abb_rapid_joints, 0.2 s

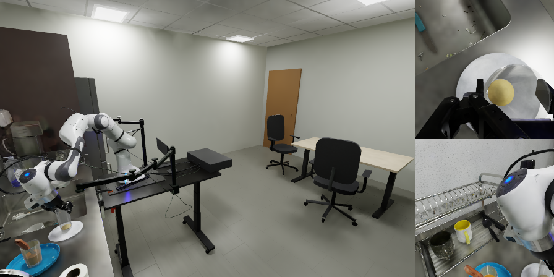R joints 37 38 10 -93 -12 103 -8, 412 387 291, -23 -39 -89, -86 51 1, 64. Camera 267 1637 984, -54 -80 -26, -83 56 0
MoveAbsJ [37.1,37.8,10.5,-92.7,-11.8,103.2,-8.3], vmax, fine, tool0;
g_MoveTo 64.3;

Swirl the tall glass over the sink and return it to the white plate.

MoveAbsJ [37.6,39.8,10.2,-90.7,-12.6,103.7,-8.3], vmax, fine, tool0;
g_MoveTo 88.0;
